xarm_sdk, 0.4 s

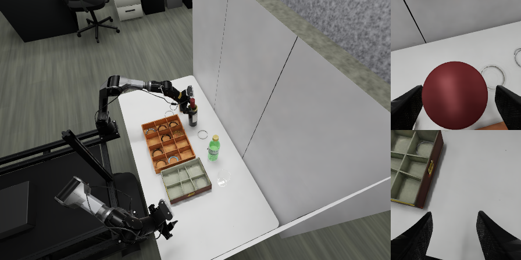R 213 -376 206, 58 16 -79, 26 -97 -1, 50. L 512 178 172, 57 -14 -81, -24 -97 0, 82. Camera 246 -579 1133, 20 52 -83, 93 -36 0
right.set_servo_cartesian([213.2, -376.4, 205.9, -179.6, -37.4, 14.9])
right.set_gripper_position(426)
left.set_servo_cartesian([512.4, 178.1, 172.4, 179.9, -35.6, -13.9])
left.set_gripper_position(697)

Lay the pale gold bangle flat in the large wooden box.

right.set_servo_cartesian([213.2, -376.5, 205.8, -179.6, -37.3, 14.9])
right.set_gripper_position(430)
left.set_servo_cartesian([515.0, 180.8, 175.0, 180.2, -36.4, -13.9])
left.set_gripper_position(695)
